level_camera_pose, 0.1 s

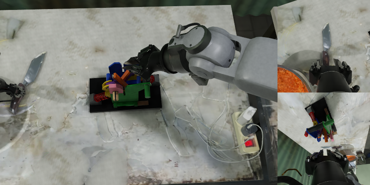R -37 743 362, -63 73 26, -36 2 -93, 13. L -426 954 365, 5 97 22, 95 2 -31, 53. Camera 996, 0 94 35, 100 0 0
R491686341437573526464502407013 L394739341505597522595502469053

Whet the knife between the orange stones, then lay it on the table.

R491686341437573526464502407012 L392743342504598520595502469054
